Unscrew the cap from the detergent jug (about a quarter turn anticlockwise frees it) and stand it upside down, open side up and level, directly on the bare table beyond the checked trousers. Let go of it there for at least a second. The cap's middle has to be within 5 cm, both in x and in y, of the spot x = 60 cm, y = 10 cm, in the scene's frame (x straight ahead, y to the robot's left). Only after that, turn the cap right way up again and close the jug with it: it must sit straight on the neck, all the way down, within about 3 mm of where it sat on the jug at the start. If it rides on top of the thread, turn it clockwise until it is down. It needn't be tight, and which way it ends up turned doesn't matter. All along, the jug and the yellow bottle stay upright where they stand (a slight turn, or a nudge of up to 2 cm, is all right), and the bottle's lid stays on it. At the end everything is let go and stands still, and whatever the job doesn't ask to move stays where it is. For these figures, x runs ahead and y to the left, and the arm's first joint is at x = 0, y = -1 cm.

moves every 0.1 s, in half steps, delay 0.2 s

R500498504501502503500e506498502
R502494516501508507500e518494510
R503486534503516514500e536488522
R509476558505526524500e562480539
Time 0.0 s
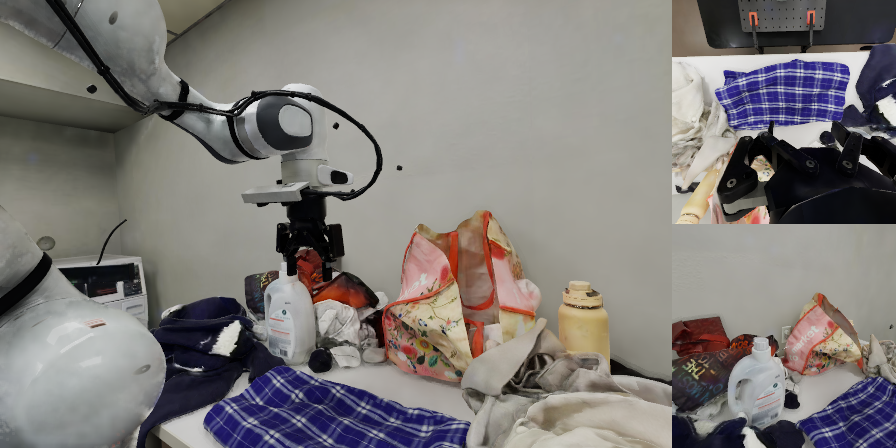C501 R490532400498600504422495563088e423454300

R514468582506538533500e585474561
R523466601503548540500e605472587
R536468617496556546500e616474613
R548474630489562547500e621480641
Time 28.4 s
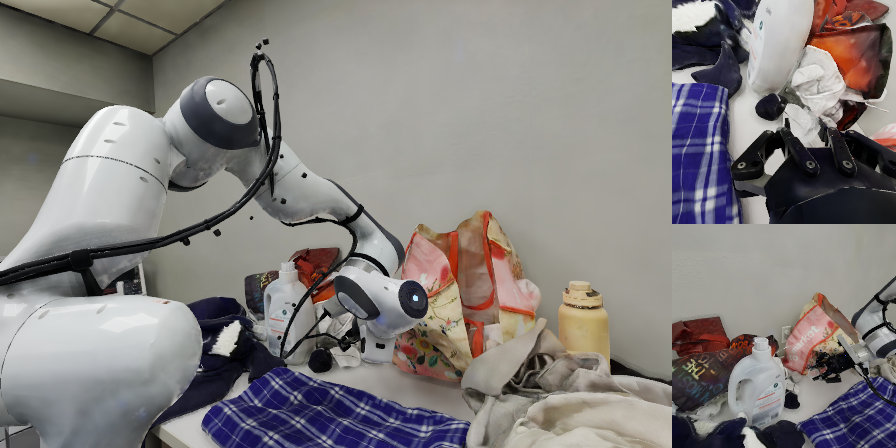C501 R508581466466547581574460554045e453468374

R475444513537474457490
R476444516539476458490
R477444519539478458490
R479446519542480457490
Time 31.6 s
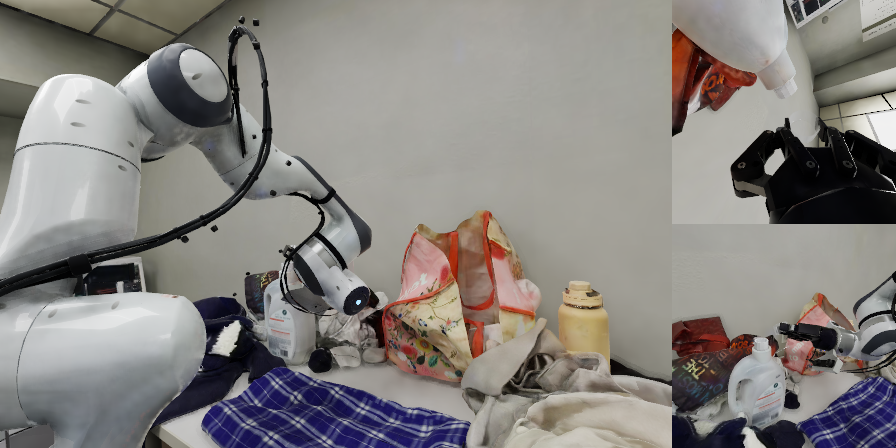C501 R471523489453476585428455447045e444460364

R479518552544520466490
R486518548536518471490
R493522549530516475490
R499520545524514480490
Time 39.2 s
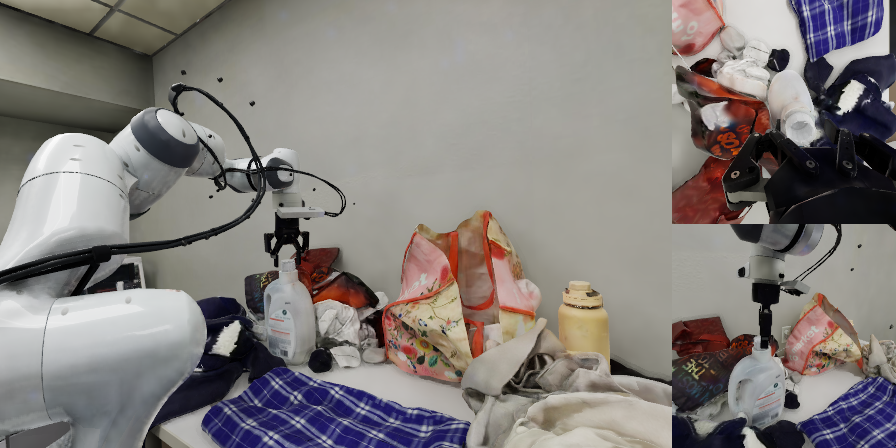C501 R466538497497600502414499448071e425476383

R489488506498508499500
R485486505500508500500
R486488503500506500500
R490496502
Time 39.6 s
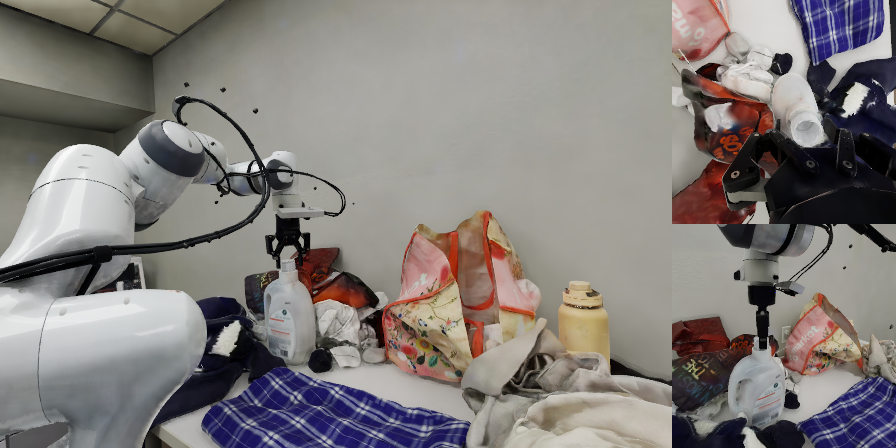C501 R467538498500600499414500449071e426480387

R496502500
R498504499
R498504499
hold
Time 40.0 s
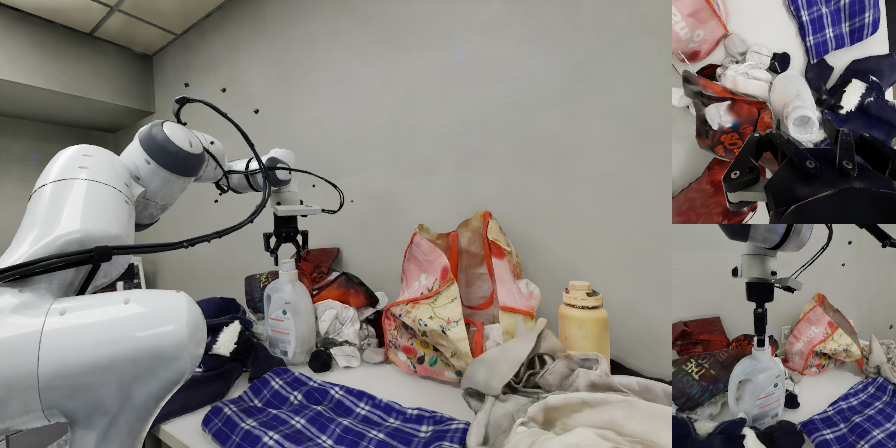C501 R466537499500600500413500451071e426480387

hold
hold
hold
R498500499502500501460
R498500499502500501460
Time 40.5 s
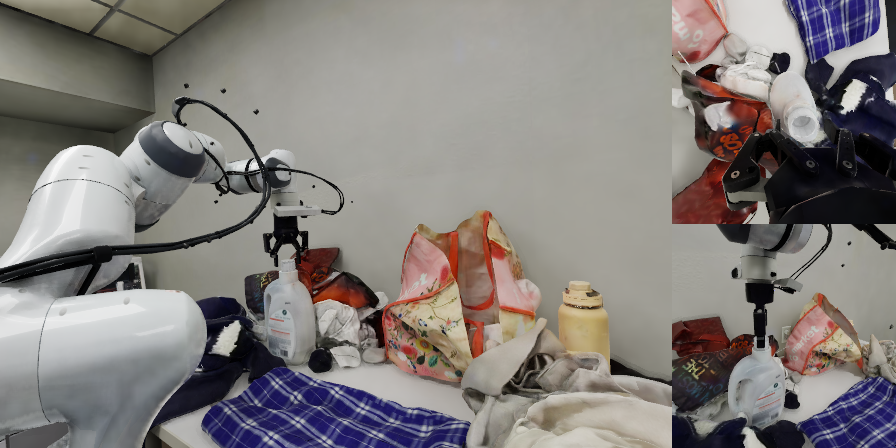C501 R466537499500600499413500451071e426480387

R498500499502500501460
R500500500500500500460
R500500500500500500460
R501500498500500500460
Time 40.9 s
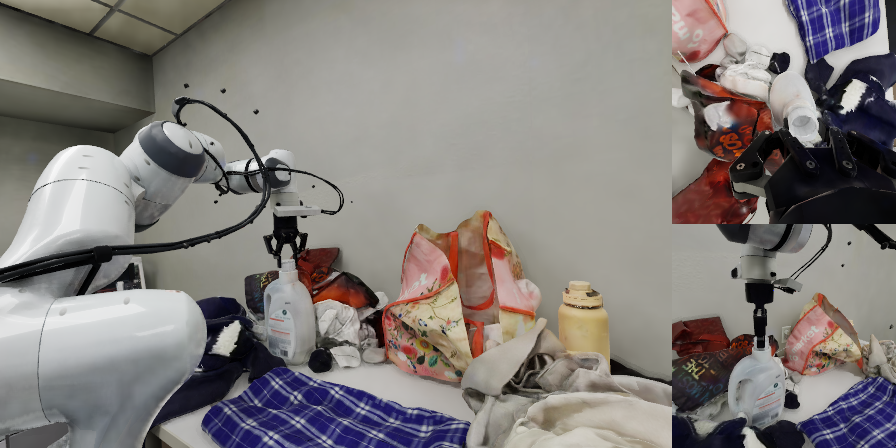C501 R465537499500600499413500451047e426480387

R500500500500500500460
R500500500500500500460
hold
hold
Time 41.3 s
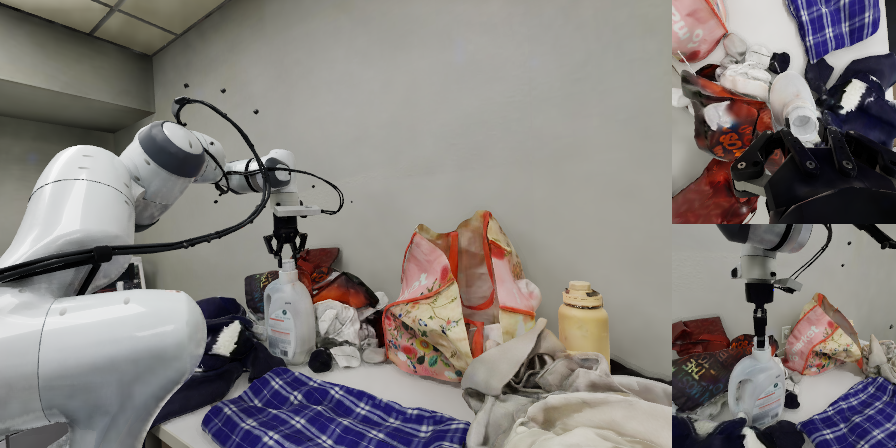C501 R465537499500600499413500451045e426480387

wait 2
R500502500500518500490
R500502500500534500490
R500504500500548500490
R500506500500554500490
R500508500502556501490
R500510500502558501490
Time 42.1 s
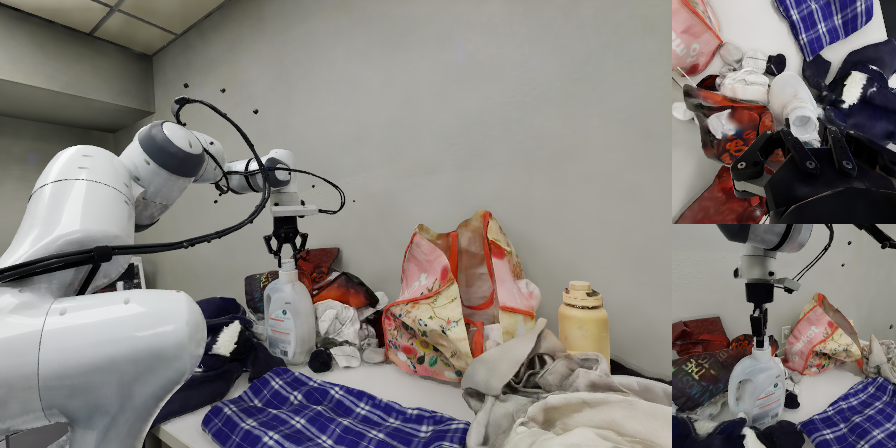C501 R465537499500600499406500466045e426480387

R501512503502558501490
R501514503502558501490
R500516504502558501490
R500516504502558501490
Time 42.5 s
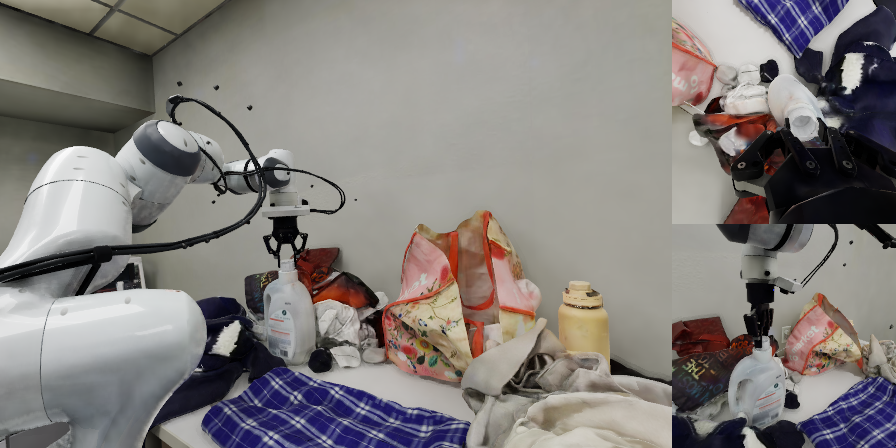C501 R465537498500600499400500493045e425480387

R500514504502580501490
R500512506502602501490
R500510506500618500490
R500508504500624500490
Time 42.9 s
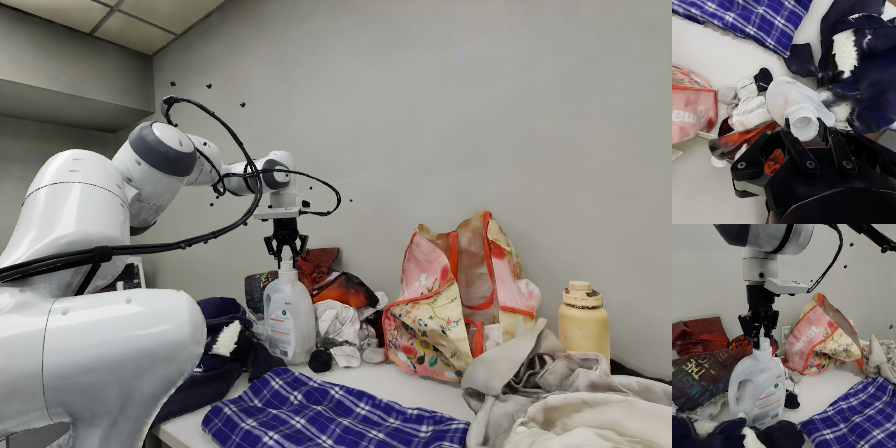C501 R465539498500600500404500528045e423481387

R499506502500616500490
R498506499497608501490
R498506499497574501530
R498506499497542501530
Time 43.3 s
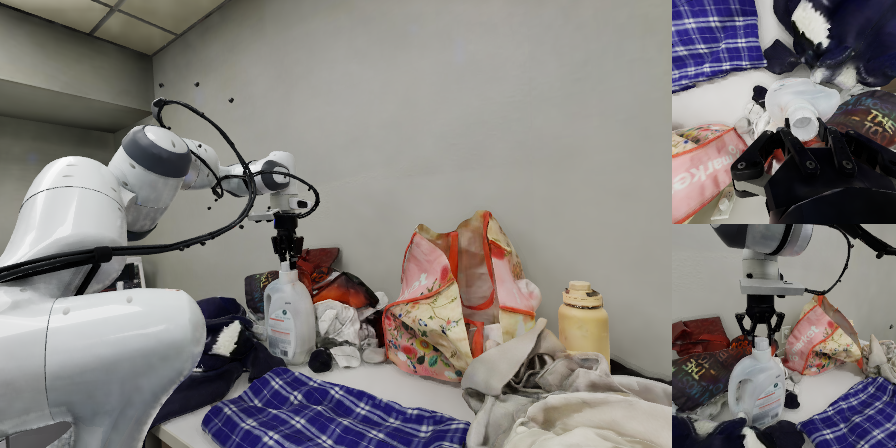C501 R466539499500600501436499577045e422483388

R498506499497520501530
R496506500497508501522
R494504500497504501514
R494502500499502502505
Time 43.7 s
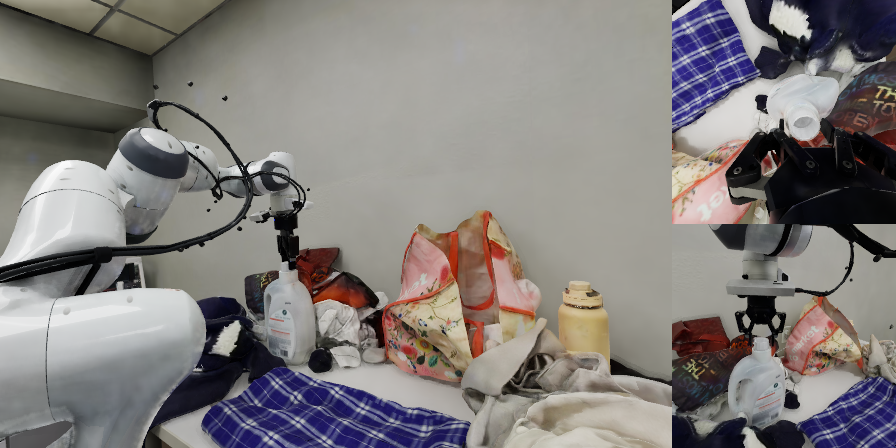C501 R466539499501600501456500590065e421484388

R495500502
hold
hold
hold
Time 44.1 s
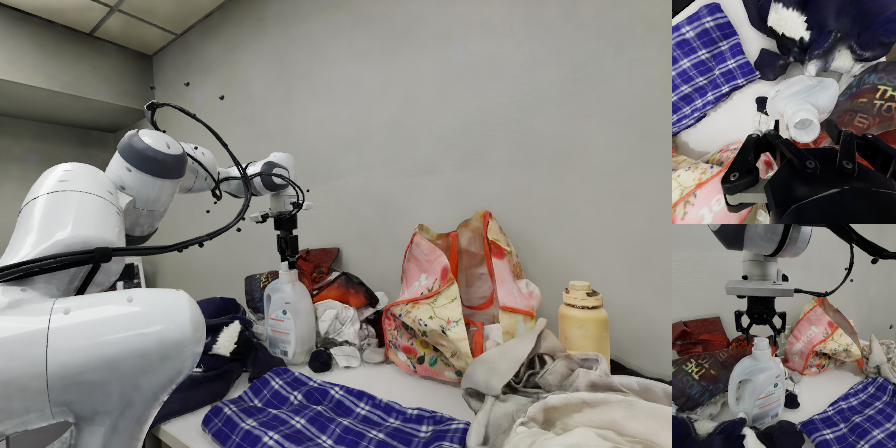C501 R466540499500600500458500591075e420484389

hold
hold
hold
R502468501500500500513
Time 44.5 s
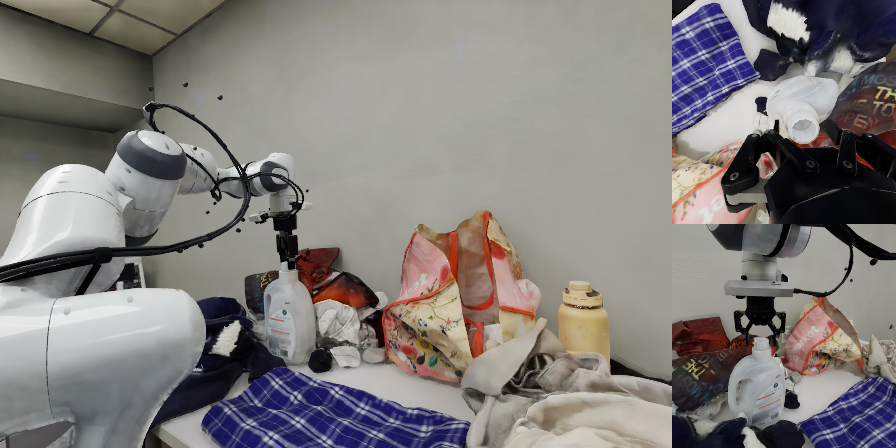C501 R465540499500600500458500591075e420485389

R502438501500500500513
R504404502500500500511
R504382502
R504406500
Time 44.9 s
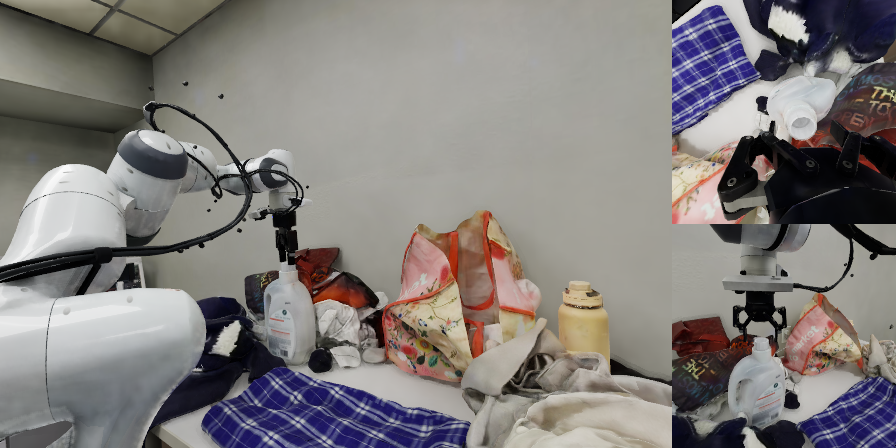C501 R465536499500600500458500591087e422485389

R504438500
R501472503
R498490504
R496498505
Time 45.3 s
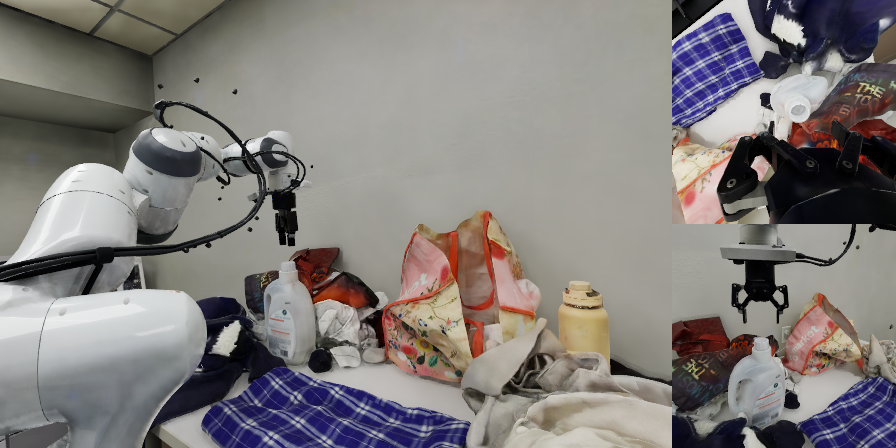C501 R466523499501600500458501591088e427484390

R498498504
hold
R502496501
R501496498
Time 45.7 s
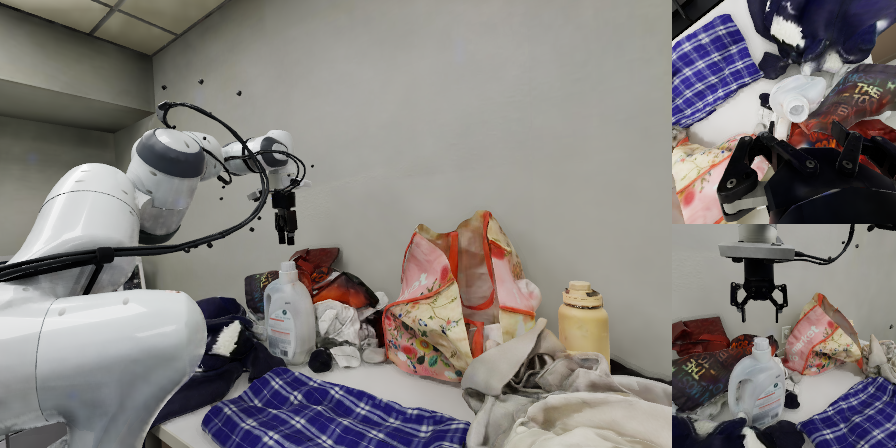C501 R465523499500600500458500591088e429484390

R499496497
R497496497
R500496496
R500498496
